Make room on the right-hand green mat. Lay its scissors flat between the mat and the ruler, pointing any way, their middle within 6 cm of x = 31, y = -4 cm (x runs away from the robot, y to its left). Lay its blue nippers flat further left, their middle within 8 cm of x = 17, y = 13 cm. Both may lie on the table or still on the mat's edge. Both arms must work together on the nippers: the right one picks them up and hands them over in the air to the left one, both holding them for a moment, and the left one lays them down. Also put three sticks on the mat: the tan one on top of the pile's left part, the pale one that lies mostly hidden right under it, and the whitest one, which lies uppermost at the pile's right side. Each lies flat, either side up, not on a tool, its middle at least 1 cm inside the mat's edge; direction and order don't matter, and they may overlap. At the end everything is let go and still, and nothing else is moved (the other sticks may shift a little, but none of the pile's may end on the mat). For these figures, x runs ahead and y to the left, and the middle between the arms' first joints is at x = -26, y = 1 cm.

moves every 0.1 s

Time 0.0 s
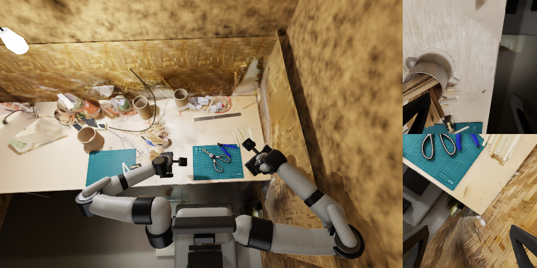C566 R559738320498596528576483563089e594669240 L449784323499600498507498400090e398696269

R487503505
R474508509 L500501498
R457513515499499500490 L500501498
R449518518498498501490
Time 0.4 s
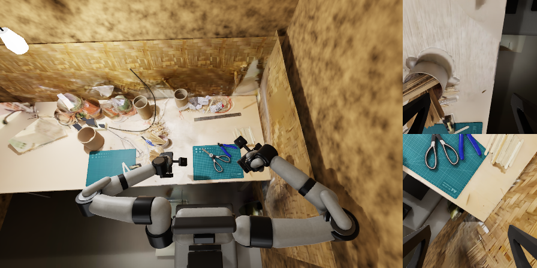C566 R549742324498596528577483562082e593669252 L449784323499600498507498400090e398696269

R446524522497496500489e462474554
R450517531500494497494e451469554
R455519538500490496491
R464533532496488496494
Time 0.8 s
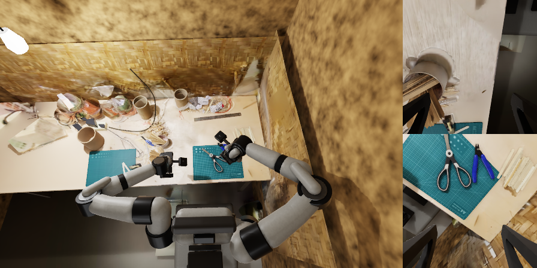C566 R531751335499597526571482568069e578663273 L449784323499600498507498400090e398696269

R479548529491488495492
R485549531491486495495e467519552
R494550530490485495494e469521543
R500550529490485494500
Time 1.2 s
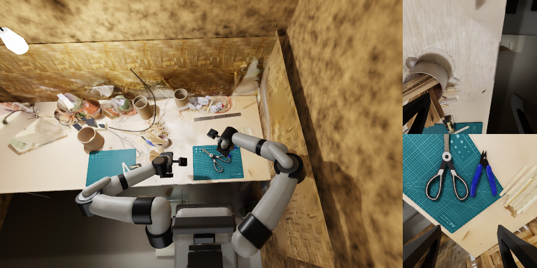C566 R528769349504599515555485582060e566671292 L449784323499600498507498400090e398696269

R504551529490486494495
R502552527489485494500
R502551527489485495494
R502552527490484495500
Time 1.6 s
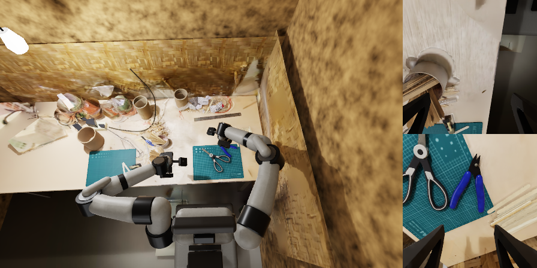C566 R532787363511599504537492593053e555683304 L449784323499600498507498400090e398696269

R501545521491487495500
R498538515493489496500
R496527510495492498500
R497520505496494499500
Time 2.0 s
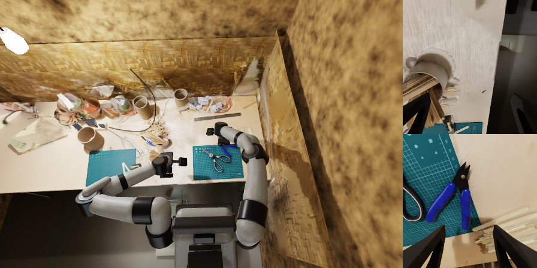C566 R533799371517599498524498597052e546693310 L449784323499600498507498400090e398696269

R499511501497497499500
R498506499
R497504498
R499504498
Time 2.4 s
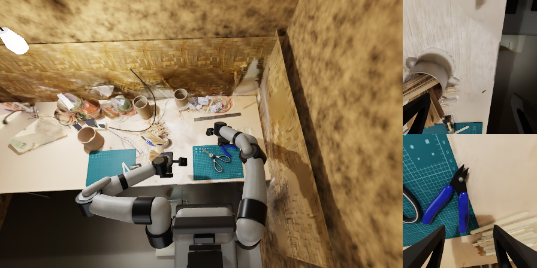C566 R532800371517598497523499597052e545695310 L449784323499600498507498400090e398696269

R499504497
R499504497
R499504498
R499504498
R499504497
R499504497
R499503498
R499503498
R499503497
R499510497499500500487
R499515498500501500487
R498522497499501500480
R497522497500500501487
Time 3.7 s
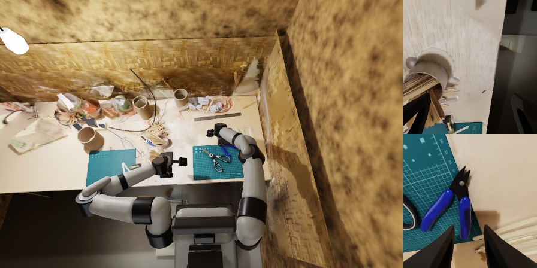C566 R533805370518598495525500597029e544699311 L449784323499600498507498400090e398696269

R497519498500500501494
R496515499
R495512500
R493511499
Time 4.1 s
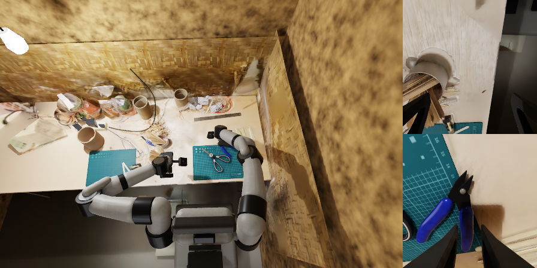C566 R534810369518598495526500597025e544703311 L449784323499600498507498400090e398696269

R494510500
R495509500
R495509500
R495508500
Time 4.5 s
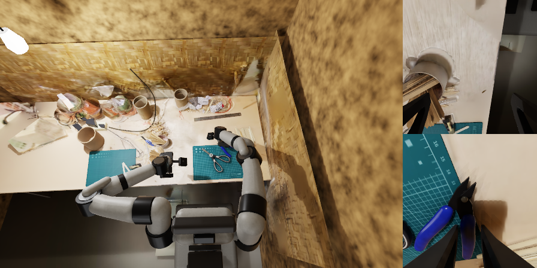C566 R534813369518598495526501597025e543705312 L449784323499600498507498400090e398696269

R495507500
R495506500
R495504501501499501474
R495503501501499501474
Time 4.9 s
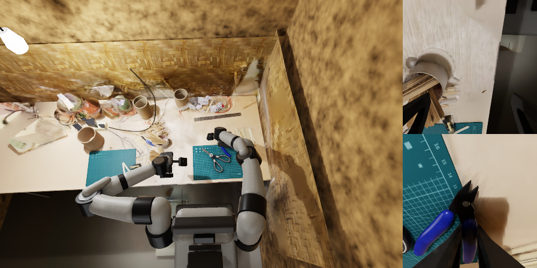C566 R533814369518598495526500597016e543705312 L449784323499600498507498400090e398696269

R495503501500499500484
R495502500500499500485
R496503499500500501484
R497503499
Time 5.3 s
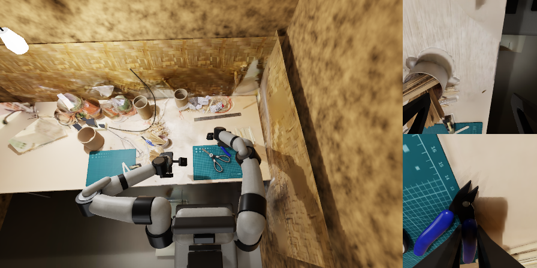C566 R533814370518598496525500597016e543705312 L449784323499600498507498400090e398696269

R497502499
R497502499
R496502499
R496502499
R496502499
R496502499
R496502499
R498502499
R499502499
R499502499
R498502499
R498502499
R499502499
R499502499
R499502499
R499502499
R499502499
R499502499
R499491499
R499481499
R497467500500501500490
R502454504501504499490
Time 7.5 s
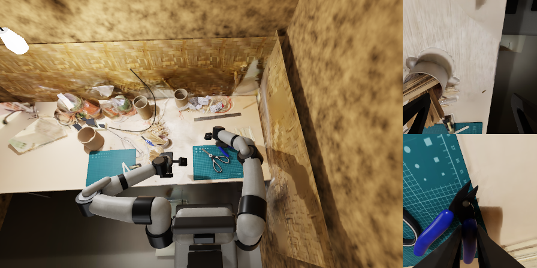C566 R530808368516599495525501597016e544701311 L449784323499600498507498400090e398696269

R490463500501515501490 Le504491502
R475477494499524505490 Le505490503
R465489490499526506490 L501498503
R464496487499526506490 L502497505
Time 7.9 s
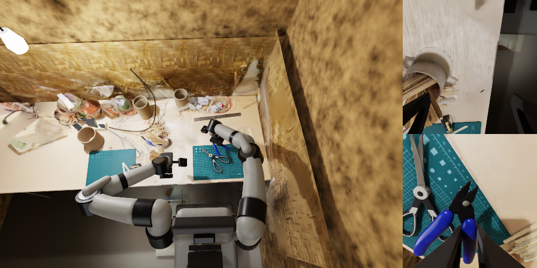C566 R519798365505599491555505583016e543697311 L449785323499600497507498400090e399694270

R466498488499526506490 L513498503501507500500
R468498488498526506490 L525496504501513501500
R474498490498522505490 L540493506502522503489e518495527
R479498491498517504490 L548491509503526503489e524493533
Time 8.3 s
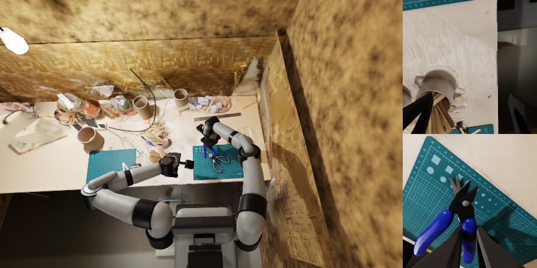C566 R505797360493599489579512560016e544703313 L459784323496600498486498401081e403694277

R487498495499512502490 L552491513504528504487
R491498499500508502490 L552493515504528505493
R496499501501504501490 L552502512503527508488
Re491489499 L552505514503527509492
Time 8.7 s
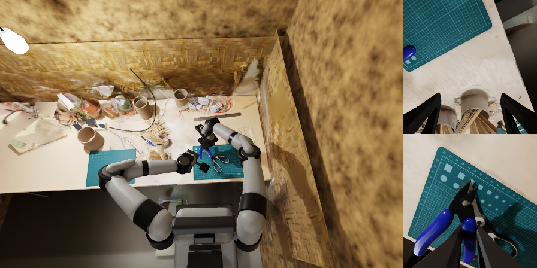C566 R502798359489599489584515552016e544703313 L479783330488599505451499413064e416694291

R503499501e488487499 L552509517504527510487
R502496503 L551513517505526511491
R496493505 L551516516504525511486
R498497502 L552515516504525511491
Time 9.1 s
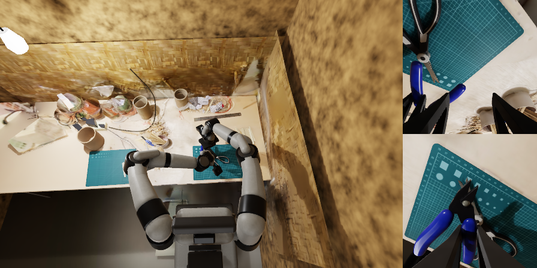C566 R503798359491599489584514552016e541701312 L498789337476596516425493435045e436697304

R499499501e491493499 L544512515504521510490
Re490492499 L536511510503518508495
R500496502 L525507507502512506495
R498495503 L516505505502508504500
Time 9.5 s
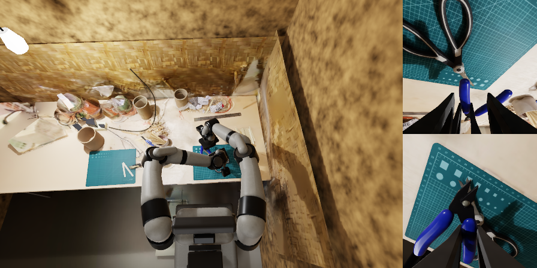C566 R503798358490599489585514551016e540699312 L511792342471592526413487452035e450699309

R499497502 L508504502501504502500
R499498502 L502503500
R499498502
R499498501
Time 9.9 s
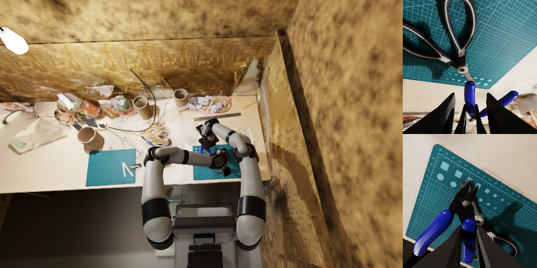C566 R503798359490599489585514551016e540699312 L512793343471592527413486453034e452700309

hold
R500498501
R500498502
R500498502
R500498501
hold
R500498501
hold
R501499502
R501499502 L498505502
L495511505
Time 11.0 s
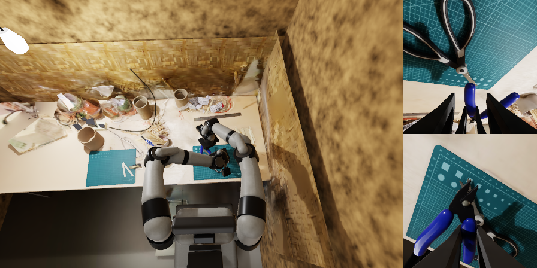C566 R502798359490599489585514551016e539699312 L511794343470591527413485454034e452701309

L494514506500500500495
L495514507500500500495
L498510505
L500507503
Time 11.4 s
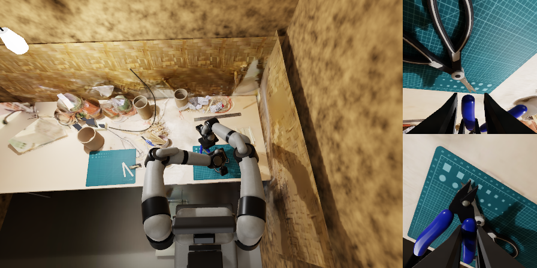C566 R502797359489599489584515551016e539699312 L508799345469591526413484453029e452703310

L501503501500501499472
L501501501500501499472
L500500500500500499486
L501500500500500499487
L501500500500500500487
L501500500500500500487
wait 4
R500500500500500499517
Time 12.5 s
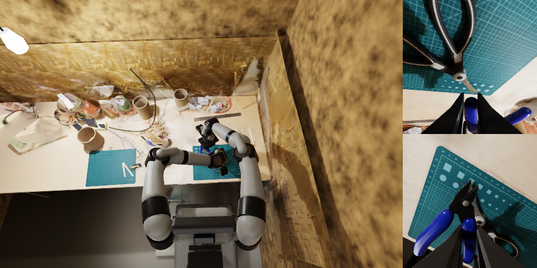C566 R502797359489599489584515551016e539699312 L509800345469591527413484454015e452704310

R500500500500500500517
R500500500500500500515
hold
hold
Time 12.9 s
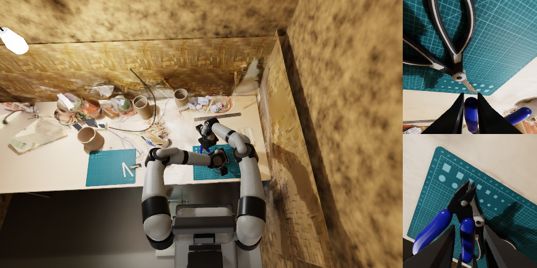C566 R502797359490599489584514552031e539699312 L509800345469591527413484454014e452704310

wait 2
R500492500
R500484501
R511478508 L488503494
R521477513 L476506488500500499490
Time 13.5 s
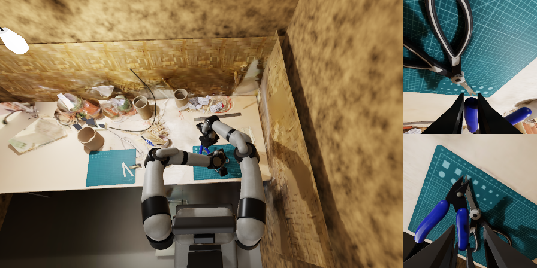C566 R505792360491599489584514553031e540696312 L507801343470592526412484455014e449703309

R527484517 L457509489499500496490
R527491519 L446508498500500494490
R519497512 L440508511499500491490
R511498507 L442509517497501488490
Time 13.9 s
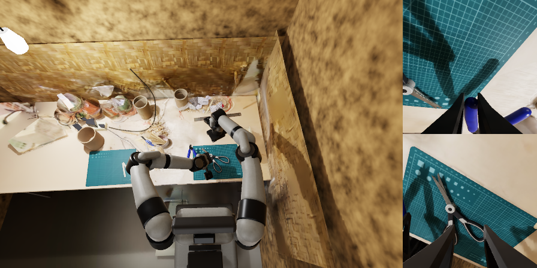C566 R515788367491599490584512552031e541694311 L488806341482595524410493458014e434701304

R504499503 L457513517498500490490
L470518513499499494490
R497499499 L490519504500501497490
R496499499 L500514500
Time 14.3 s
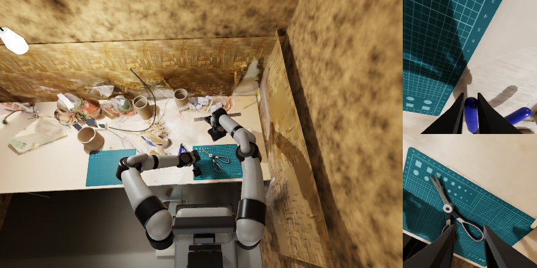C566 R516788368491599490584513552031e541694311 L476812345488597523410499457014e425702300

R498500499 L503509500
R498500499 L502506502
R498500499 L501503503
R498500499 L501501502
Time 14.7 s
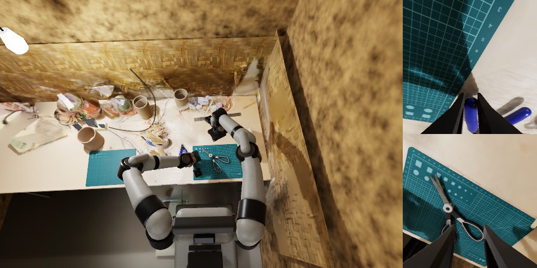C566 R516788368491599490584513552031e541694311 L477814345489597522410499457014e426704300

R498500499 L502499502
L502499502
L502499502
L502499502
L502499502
L501499502
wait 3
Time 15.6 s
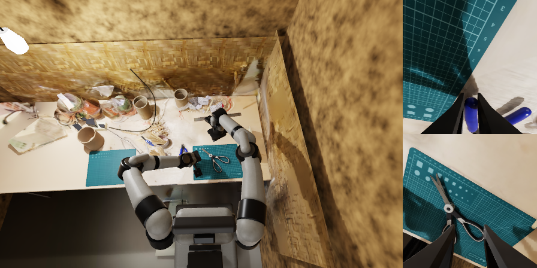C566 R515788368491599490584513552031e541694311 L477814346489597523410500457014e426704300

L500500501500500500521
L500500500500500500521
L500500500500500500518
hold
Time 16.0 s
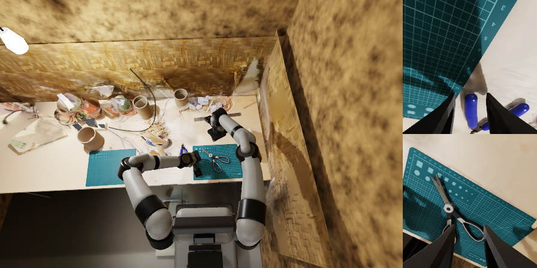C566 R515788368491599490584513552031e541694311 L477814346489597523410500457034e426704300

hold
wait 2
L500489499
L500479498
L500464497
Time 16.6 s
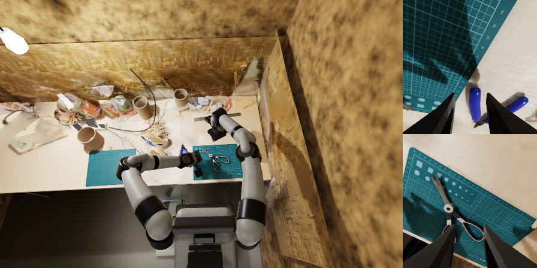C566 R515788368491599490584513552031e541694311 L479809345490597524409501459034e425700299

L494458496
R501502496503495502500 L488454493498498500500
R502503491506490504500 L483455489497498499500
R508505486509484505500 L471460483495498499500
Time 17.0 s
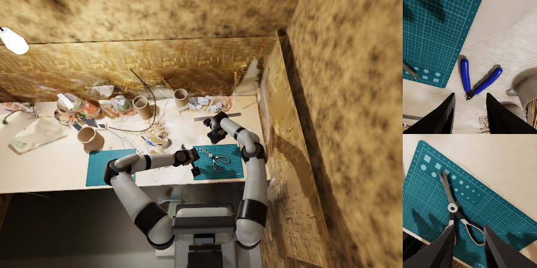C566 R514790364486599493578516561031e547692310 L475792340491597521409501458034e419687291

R512503486512481507500 L464464478494499498500
R512504485513480507506 L459467476493498498500
R512505484512480507506 L458469475493497497500
R510505483512480508506 L466475479494497497500
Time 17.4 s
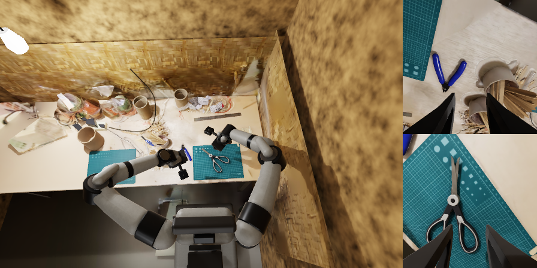C566 R517792358474597504554511583037e561686303 L460779331494599512410500457034e411676275

R509505483512480508500 L473479483496498498500
R510510482512480507505 L482485487497499499500
R508514482512480507500 L489489489497499498500
R506518487507487505500 L494495494
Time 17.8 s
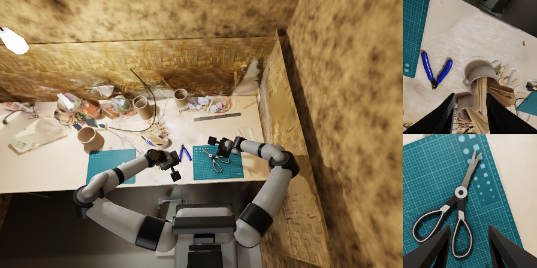C566 R519796352462592511529500596041e569685298 L453774327496600509410500456034e408673266

R504521493502495502500 L498498496
R501518497 L500499497
R499513498 L501499497
R498507499e502507501 L501500497
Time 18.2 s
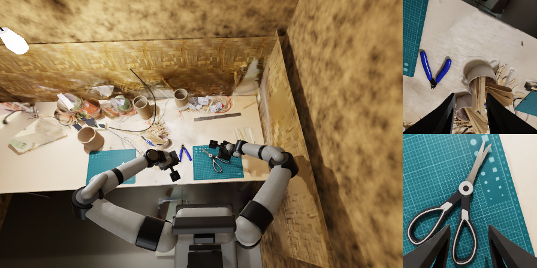C566 R520802350461592509526501597041e570688299 L453774327496600509410500456034e408673266

R499503500e503505500 L501500497
L501500497
L501500497
L501500497
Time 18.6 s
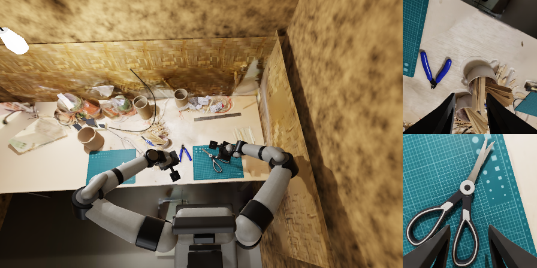C566 R520802350461592509526501597041e571690299 L453774327496600509410500456034e408673266

L501500497
hold
hold
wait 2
R499509500500503500500
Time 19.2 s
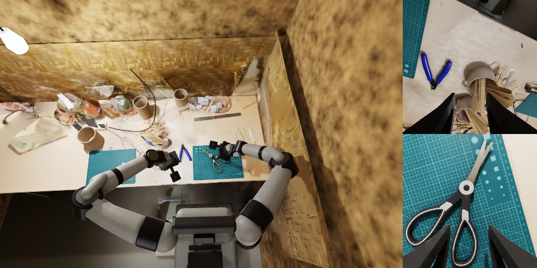C566 R520802350461592511526500597041e571690299 L453774326496600508410500456034e408673265

R498517500500506500500
R498516497499505500500
R497514496
R496512499500501501500
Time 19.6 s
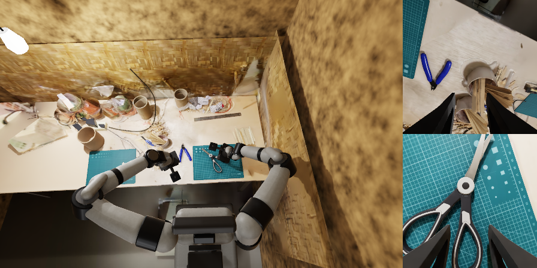C566 R520808350462592513531500595041e571694301 L453774326496600508410500456034e408673265

R497511501
R496511498499501501500
R496507499
R496505500
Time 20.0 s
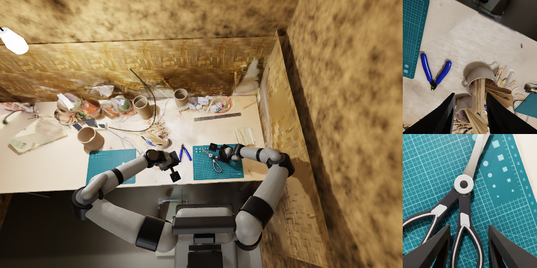C566 R520811349463592513532500595041e570697301 L453774326496600508410500456034e408673265

R496505500
R496506499
R496505499
R496505499
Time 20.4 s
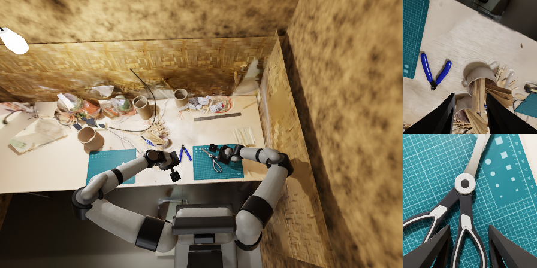C566 R520813349463592512533501594041e570698302 L453774326496600508410500456034e408673265

R497504500
R496503500501499501460
R496501500501499501460
R497501500500500500470
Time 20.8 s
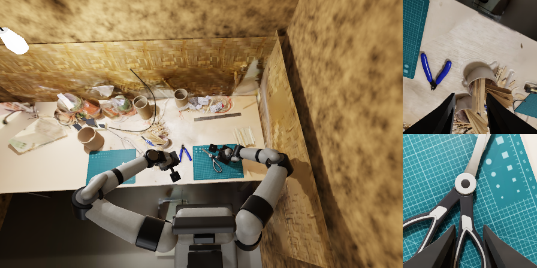C566 R520814349462592513533500594030e570699302 L453774326496600508410500456034e408673265

R497501500500500500471
R497501500500500501471
R497501500
R498501500
R498501500
R498501500
R498501500
R498501500
R498501500
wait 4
R499490499
R499480499
